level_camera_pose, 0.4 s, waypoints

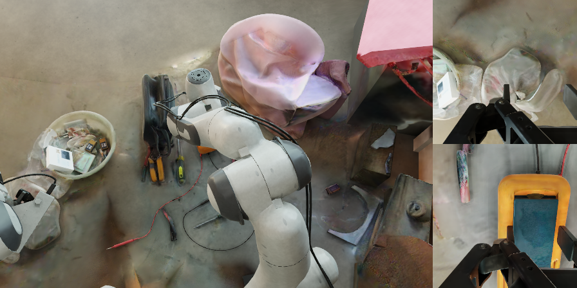R -45 1253 591, 2 100 -6, -94 0 -33, 53. L -504 973 198, -9 99 4, -42 0 -91, 63. Camera 1315, 0 92 40, 100 0 0
R489813398502600494406500467053 L374743300491599504458500409063

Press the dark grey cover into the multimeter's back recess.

R489810399503600494405500467020 L374743300491599504458500409062
